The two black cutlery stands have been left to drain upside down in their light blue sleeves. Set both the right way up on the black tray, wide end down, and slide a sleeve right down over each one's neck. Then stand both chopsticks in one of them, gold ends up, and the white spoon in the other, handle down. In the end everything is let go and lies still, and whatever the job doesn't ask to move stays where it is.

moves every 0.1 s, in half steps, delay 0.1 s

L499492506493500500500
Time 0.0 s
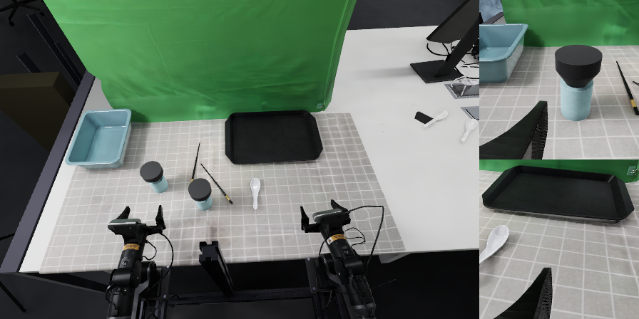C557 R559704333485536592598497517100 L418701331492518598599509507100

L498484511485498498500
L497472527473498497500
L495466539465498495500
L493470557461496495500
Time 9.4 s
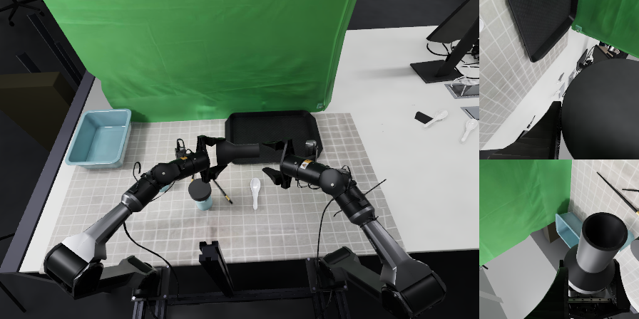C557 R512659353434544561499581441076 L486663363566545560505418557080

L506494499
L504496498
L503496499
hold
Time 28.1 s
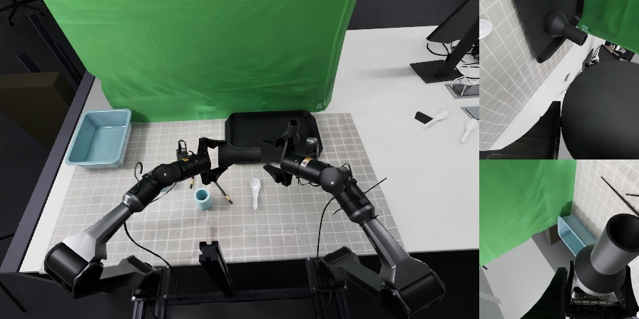C557 R513658354434543562500582443079 L487665363566548558507419558080

R493512493494496501500 L499478506504498493490
R494512494 L500480504
R494512494 L501480503
R496512495 L499484502
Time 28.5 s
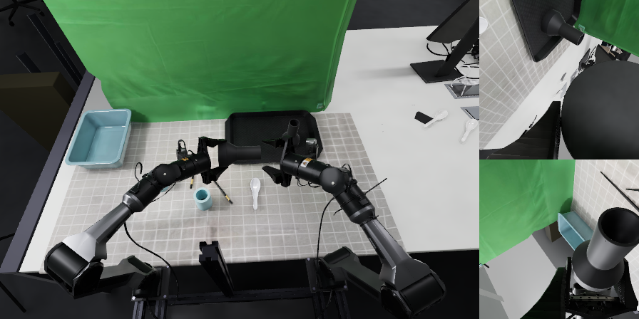C557 R512658353433543561499581442079 L487664363566546559506418557080

R498512496 L499488502
R498508499 L499490502
R498504499 L498492499
L498494499
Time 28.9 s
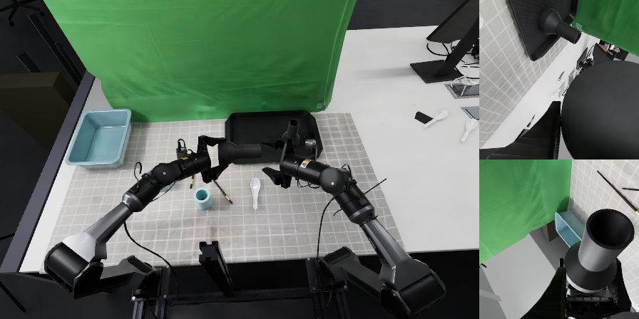C557 R512659353433544560500581441079 L487663363567545559505418557080

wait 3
R490512515
R482520529500504500500
R473524540
R471522543
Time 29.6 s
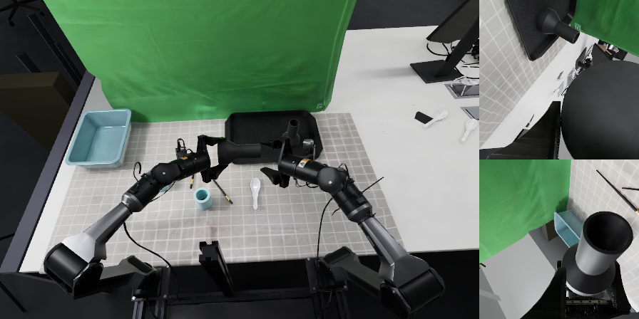C557 R509662355433544560500580441079 L487662363567545560505417556080

R476518539
R481510531
R482506524
R485502521
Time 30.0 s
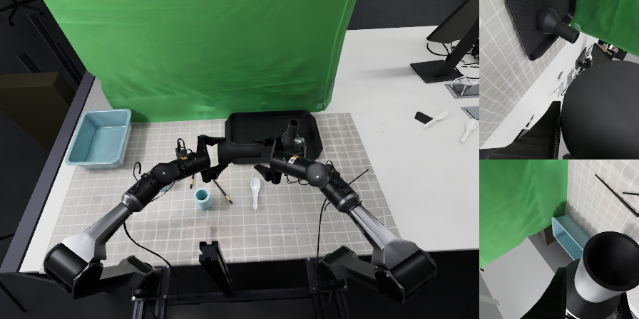C557 R506666360434545560500580440079 L487662363567545560505417556080

R487500520
R491496518
R489494517
R488494519
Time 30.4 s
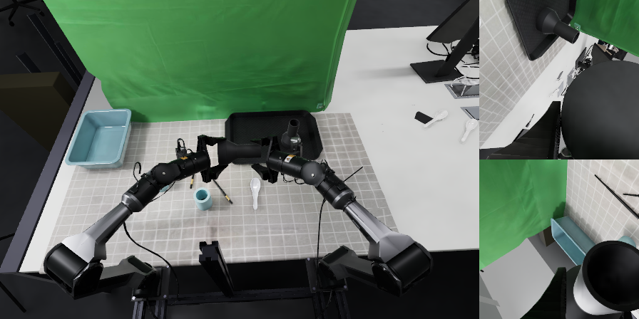C557 R504668361434546560500579439079 L487662363567545560505418556080

R488494519
R492492516
R495488511
R496486510
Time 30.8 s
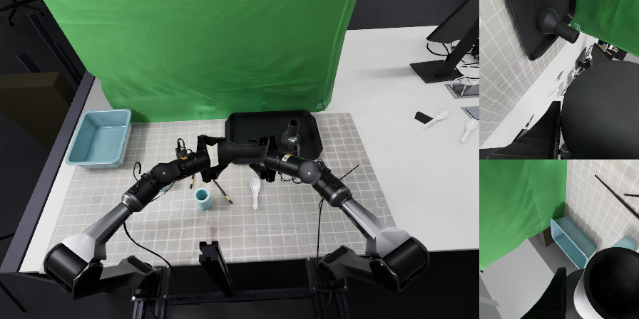C557 R503669363434546559500579439079 L487662363567545560505418556080

R499486509
R499488509503504502460
R499488509503504502460
R500490507503502502460
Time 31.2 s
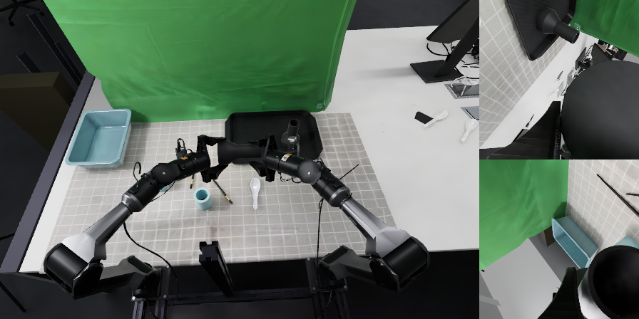C557 R502667363434544561499580440046 L487662363567545559505418557080

R500498504503500499460
R501500503501500498460
R501500503501500498460
R501500503501500498460
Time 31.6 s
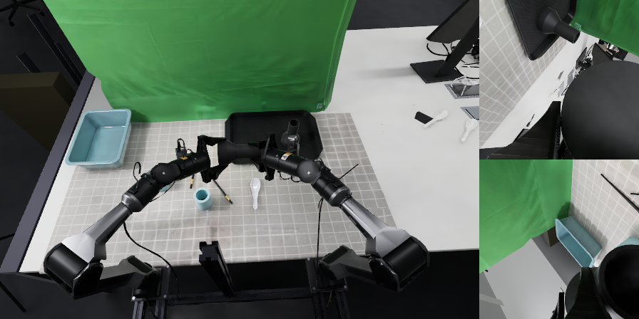C557 R502667364434544561498580440044 L487662363567545559505418556080

hold
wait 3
L500502500499500502520
L500502500499500502520
L500502500500500500516
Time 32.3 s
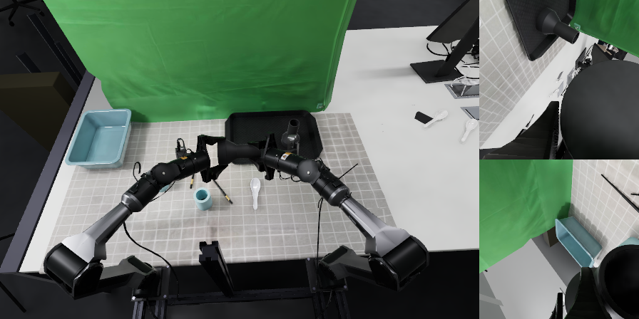C557 R502667364434544561499580441044 L487662363567544560504418557090

L500504500
R499496497 L500506500
R499496497 L501506498
L501506498
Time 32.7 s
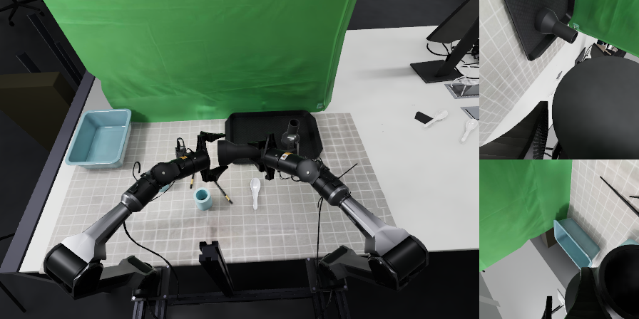C557 R502668364435545561500581441044 L487661363567544560505417556099

R515490488 L483496485
R528482477 L465486469
R530480474501500498490 L448480456498500503500
R530486479504498493490 L436482451499500506500
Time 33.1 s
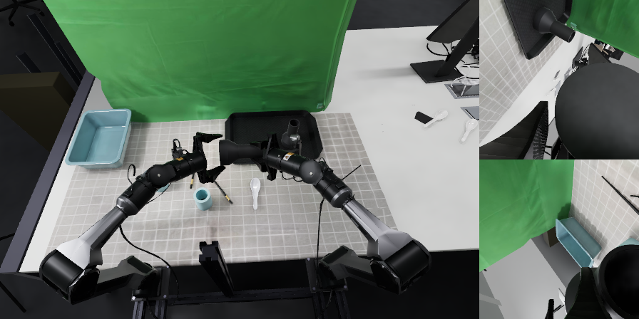C557 R505665362434543562499581442044 L482658360567543561503417555099

R523494486504498490490 L445490456497500508500
R513504506508494484490 L445518482504496517500
R505510522512492477490 L442544506507492526500
R500508526514492478490 L450550516509492527500
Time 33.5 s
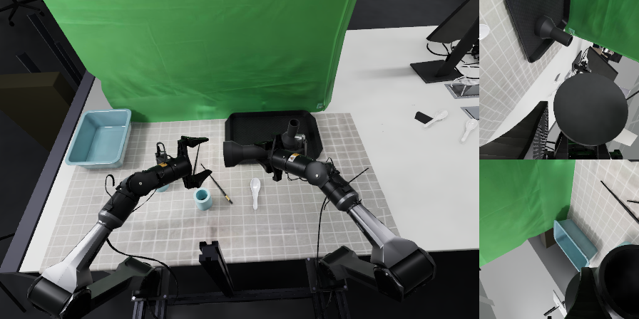C557 R507664362436545562506584446044 L472658356562545564507416553099

R498512534514490473490 L449552525511490531500
R498516541517488468490 L445554532514490535500
R498514537517490473490 L453546527514490530500
R499516539518490471490 L448548527515492533500
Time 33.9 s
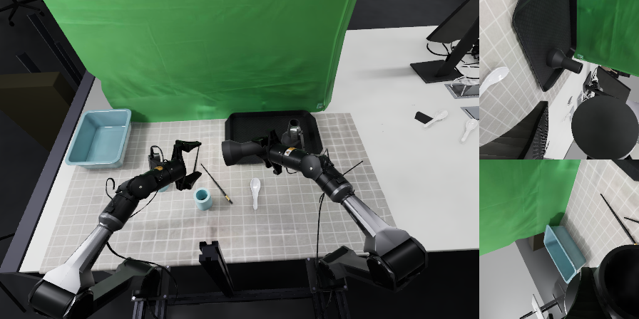C557 R507667368439549562522586454044 L465667360551550570518414548099

R499516544519488469490 L443554528514492537500
R499510539517490473490 L452544524511494531500
R500512545520490472490 L449548522511494535500
R500516549522488469490 L441556522512494538500
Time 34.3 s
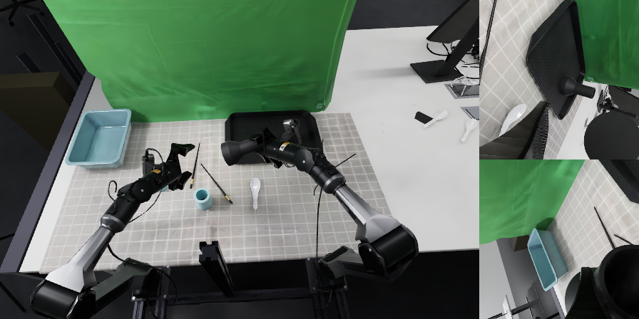C557 R506670374442553562538585463044 L457673363540552575530415543099

R501512540518490476490 L453548518509496531500
R501514543520490472490 L450552516508496536500
R500516549522488469490 L444554515508496540500
R499522558524484461490 L433562513510498549495
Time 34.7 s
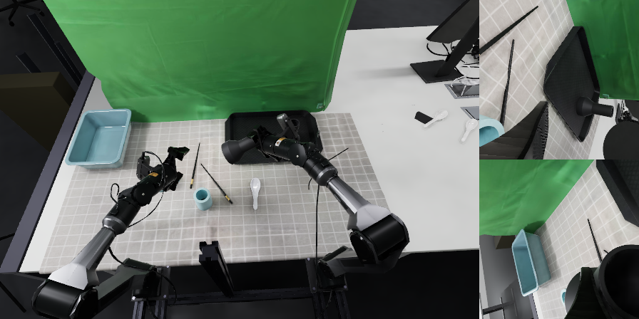C557 R505673380446555564553581475044 L449682365528554580544419539099

R496524559525482459490 L430564511510500551495
R496526559525480459490 L432562507510502551500
R496526559525480459490 L434558504508502552500
R496526559525478459490 L437554499508504552500
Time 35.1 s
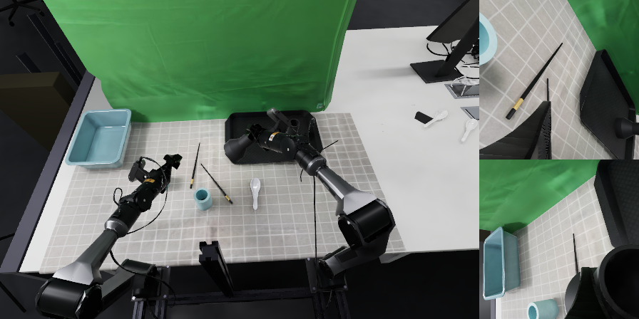C557 R504678388451559564570571489044 L439691366515554583562430535095

R497526557525478459490 L439552495506506551500
R497528557525478459490 L444552491505508553500
R499530558525478459490 L448550489503510552500
R497532557523478460490 L450548485503512552500
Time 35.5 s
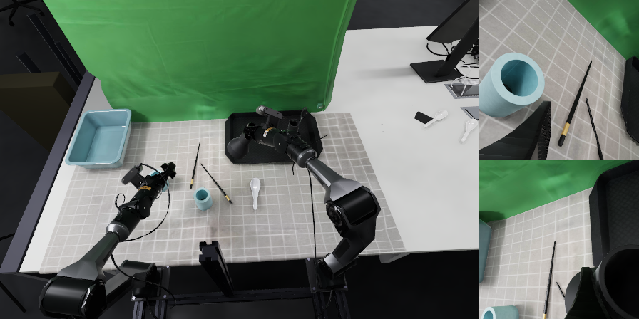C557 R503685398456562565585551509044 L428701364501553585582451530095

R498530556523478460490 L454546483503512552500
R499532554523478460490 L461546480503514549500
R499534554523476460490 L463544477501516548500
R498536553523476460490 L469542474501518548500
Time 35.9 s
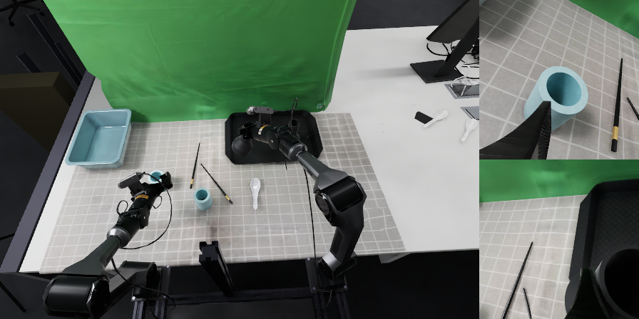C557 R502691405460564566592533524044 L421708361493550586593471524095

R499536551523476460490 L475540472498520548500
R500548545519480465490 L481536474500518542500
R499558539518482471490 L485532474498516537500
R499564528512488481490 L491526480499514528500
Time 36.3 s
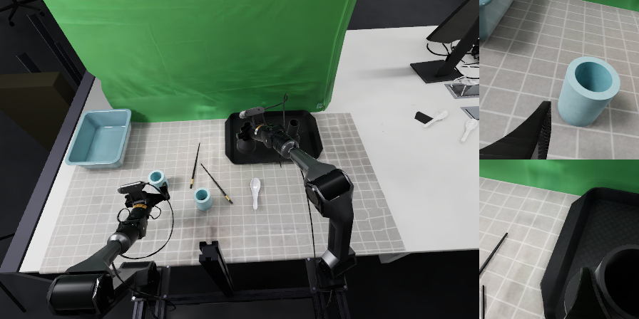C557 R502700413465565567592511538044 L416714356489548587599495515095

R500564519509492489490 L495520485499512521500
R502554508506496494490 L498514492497508512500
R504544505 L502510497497504505500
R504532505 L502510497
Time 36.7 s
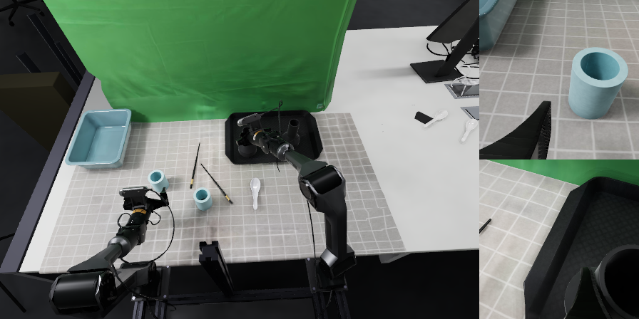C557 R501712415466565568590503542044 L415717353489546588599507509095

R502526504 L501510498
R502516504 L501510498
R503510502 L501510498
R506510499500500500536 L501508498
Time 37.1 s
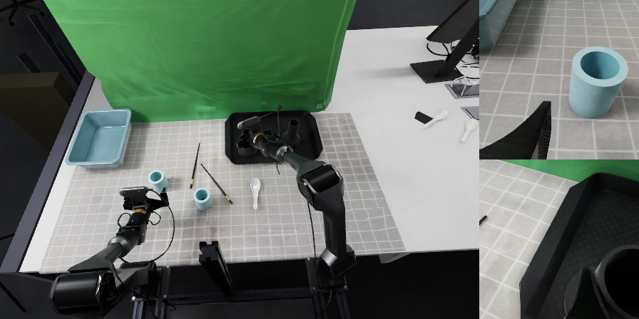C557 R501714416465564569590503543044 L415717353489546588599507509095

R506510499498500499536 L501504498
R506510499499500497530
R506508499498500499511
R506506499
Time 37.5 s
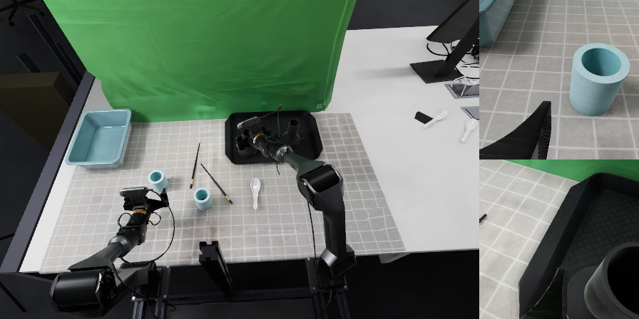C557 R501714416465564569590502544078 L415718353489547587599507509095

R503502499
hold
hold
R509484482
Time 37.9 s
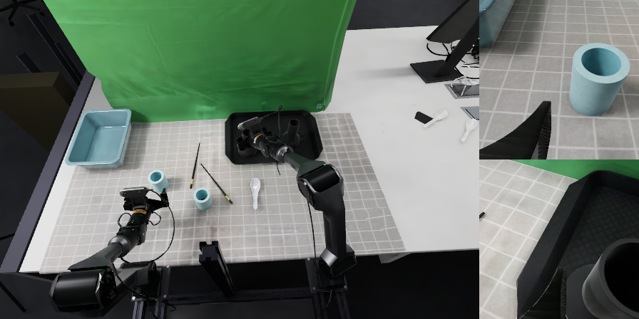C557 R502715416466564568590502543079 L415718353489547587599507509095

R518470464
R519452446
R516438437502498501500
R509442440
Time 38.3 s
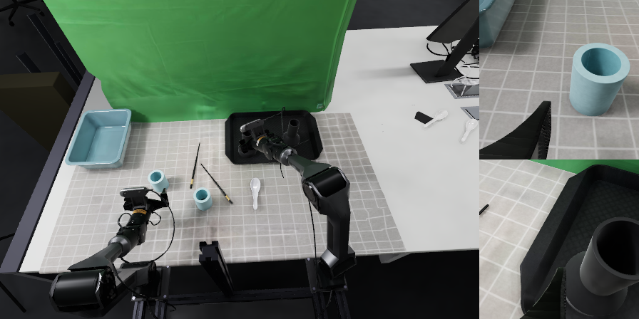C557 R505711410466565568590502543079 L415718353489547587599507509095

R484464436500490500500
R458484431498484499500
R442496426499478497500
R456496446500484500500
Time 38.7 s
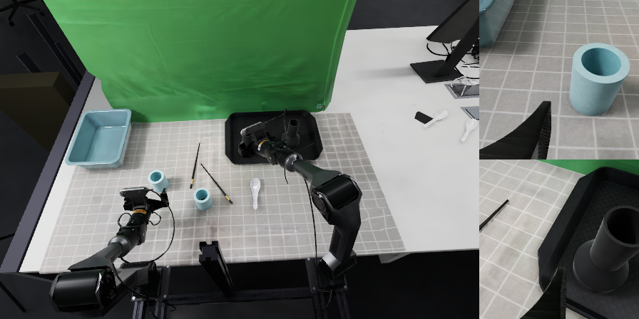C557 R502707399462565565587502549079 L415718353489547587599507509095

R455496448502484501506
R448496444503484502506
R440496437503480502500
R451494450503484502500
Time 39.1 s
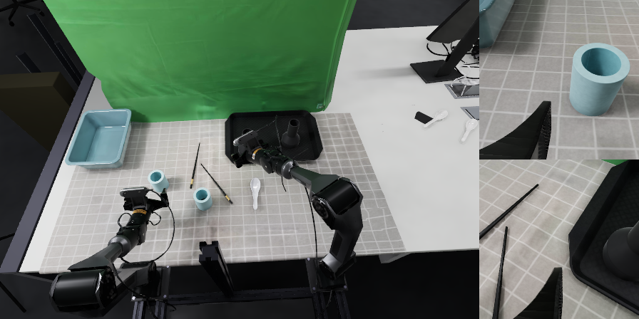C557 R495708391457566562583502555084 L415718353489547587599507509095

R455494448503484502500
R451494439503482502500
R447496429503480502500
R457494445503484502500
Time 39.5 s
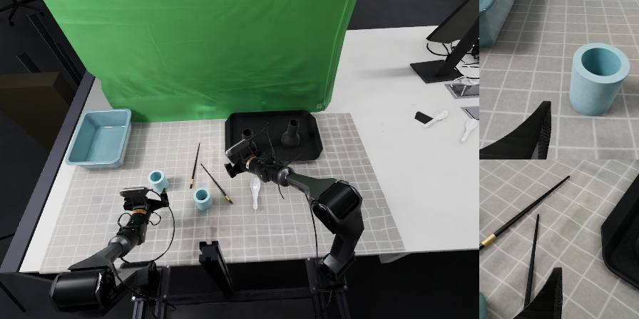C557 R488710382452566558578502563085 L415718353489547587599507509095

R460496442503484502506
R459496434502482504506
R455498425502480504500
R463496439502482504500
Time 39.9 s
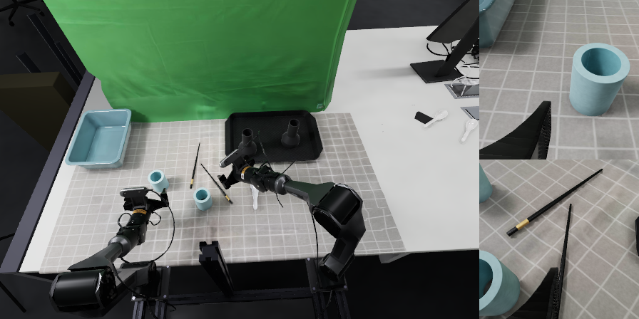C557 R482711372446566553571502570090 L415718353489547587599507509095

R465496438502482504500
R465496431502480504500
R465496424501480503500
R471494440501484503500
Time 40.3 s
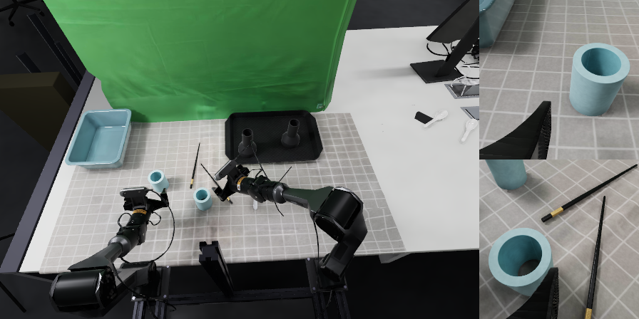C557 R476713361441566547564502577090 L415718353489547587599507509095

R476494447501486503500
R480494452503486502500
R482494453503486502500
R485494460502488504500
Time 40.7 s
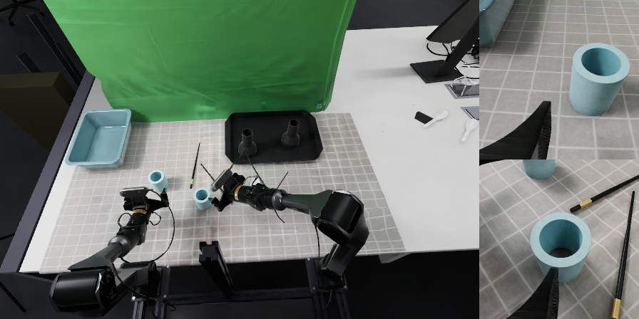C557 R473714352438566542558502582090 L415718353489547587599507509095

R486492465502490504500
R489490476502494504500
R489488479501494503500
R491490480501494503500
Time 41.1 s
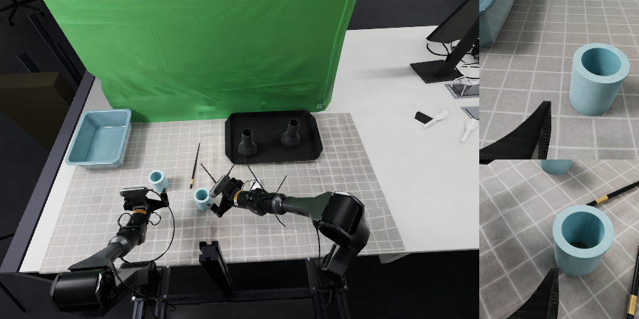C557 R471715348436566540555502584090 L415718353489547587599507509095

R492490479501494503500
R491492476501494503500
R491492476501494503500
R493490481
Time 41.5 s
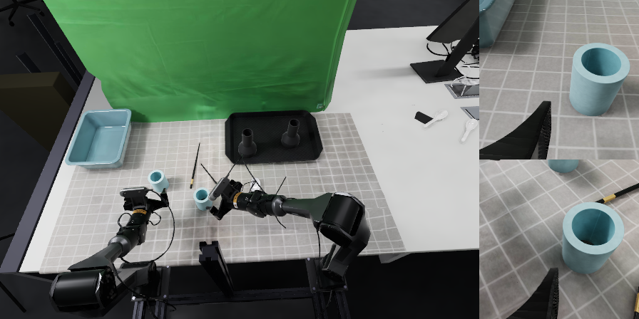C557 R471715345435566538553502585090 L415718353489547587599507509095

R493490489
R495488492
R495488492
R494488494
R496488495
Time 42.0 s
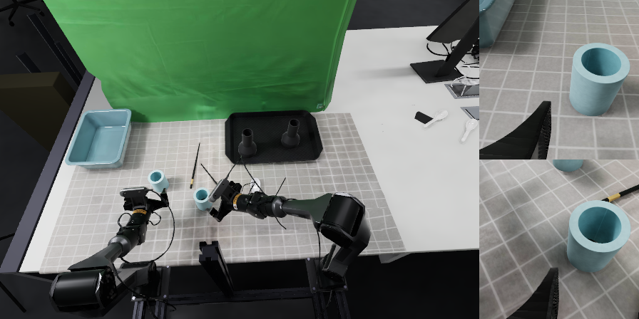C557 R470715344435566538552502586090 L415718353489547587599507509095

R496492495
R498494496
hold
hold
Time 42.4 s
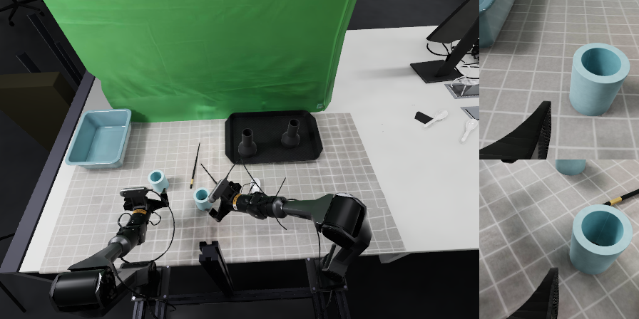C557 R470714344434565538551503586090 L415718353489547587599507509095

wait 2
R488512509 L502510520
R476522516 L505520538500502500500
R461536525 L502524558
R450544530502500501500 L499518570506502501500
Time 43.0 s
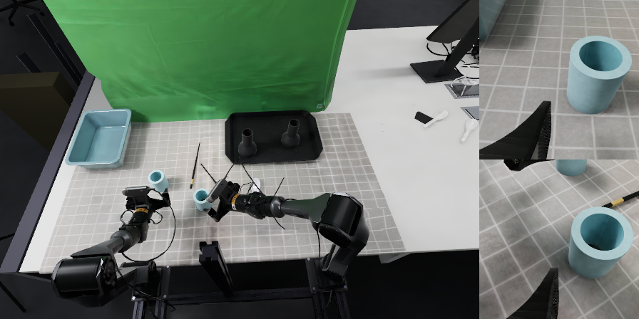C557 R467716345434565537551503586090 L416723356490550586599506508095

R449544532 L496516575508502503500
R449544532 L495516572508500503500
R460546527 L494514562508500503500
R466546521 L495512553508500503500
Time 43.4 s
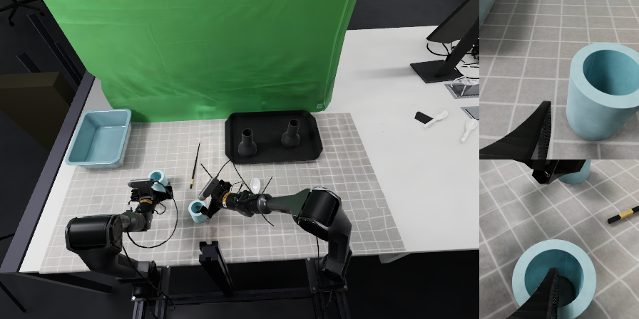C557 R459720350432562538551503586090 L415727366490550586600507507095

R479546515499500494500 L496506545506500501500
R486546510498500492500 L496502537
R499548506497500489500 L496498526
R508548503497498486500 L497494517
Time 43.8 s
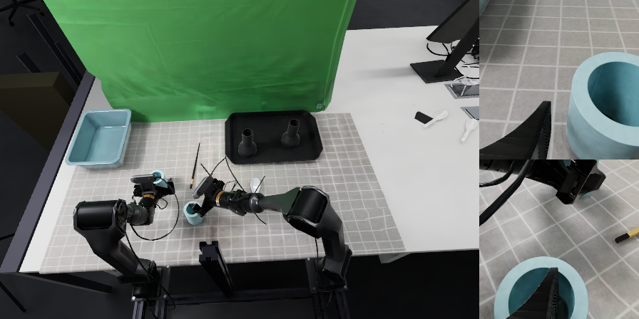C557 R453721352429558540551504586090 L415730372490549587600507507095

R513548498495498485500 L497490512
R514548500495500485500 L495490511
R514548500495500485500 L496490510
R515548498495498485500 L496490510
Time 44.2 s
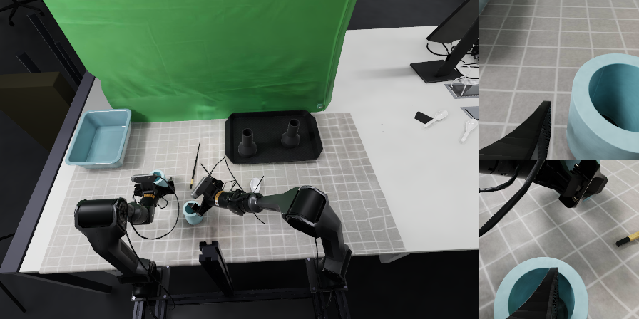C557 R452721352429558540551504586090 L415730372490549587600507507095

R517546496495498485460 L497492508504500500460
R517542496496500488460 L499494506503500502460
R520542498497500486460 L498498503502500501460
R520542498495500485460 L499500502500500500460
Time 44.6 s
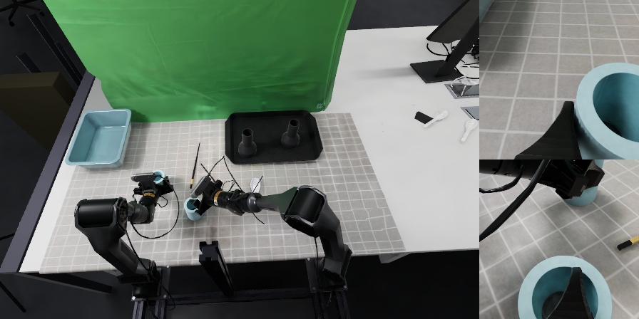C557 R451721352428557540551504586051 L415729373490547588600507507063

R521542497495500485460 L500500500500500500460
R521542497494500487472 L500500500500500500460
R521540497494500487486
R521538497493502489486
